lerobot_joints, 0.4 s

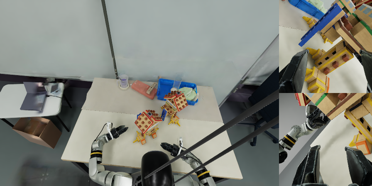R joints 9 -54 2 -20 86 29 41, 231 -88 143, 43 90 -1, 63 -30 -71, 30. L joints -24 52 -6 22 -77 39 -54, 345 160 140, 59 -81 -1, -56 -41 72, 59. Camera -103 78 1016, 66 -1 -75, 2 -100 3
{"right_j1.pos": 8.7, "right_j2.pos": -54.4, "right_j3.pos": 2.3, "right_j4.pos": -20.4, "right_j5.pos": 85.9, "right_j6.pos": 28.7, "right_j7.pos": 40.6, "right_grip.pos": 37, "left_j1.pos": -23.7, "left_j2.pos": 52.4, "left_j3.pos": -6.2, "left_j4.pos": 22.0, "left_j5.pos": -77.2, "left_j6.pos": 38.9, "left_j7.pos": -54.2, "left_grip.pos": 72}

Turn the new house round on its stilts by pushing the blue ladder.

{"done": true}
